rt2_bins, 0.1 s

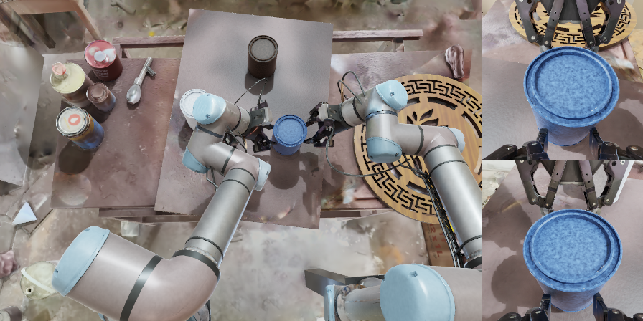R 537 -110 163, 0 50 -87, 100 0 0, 50. L 537 2 156, 0 -61 -79, -100 0 1, 50. Camera 214 160 1171, 24 -6 -97, -7 -100 4

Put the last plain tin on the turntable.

0 128 128 124 128 128 128 110 128 128 124 128 128 128 109
